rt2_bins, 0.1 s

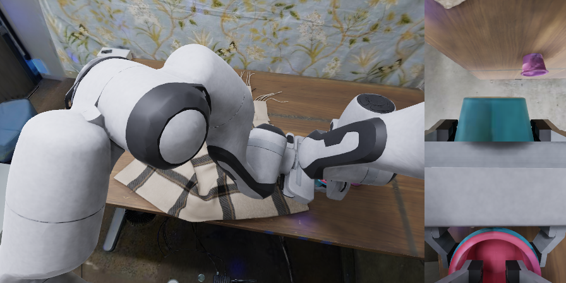R 430 -259 148, 2 -2 -100, 100 -8 2, 20. L 431 -250 128, -8 -96 -26, 100 -8 0, 65. Camera -6 -2 807, 60 10 -80, 17 -99 0

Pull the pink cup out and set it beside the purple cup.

0 127 127 134 128 128 128 88 128 128 128 128 128 128 57
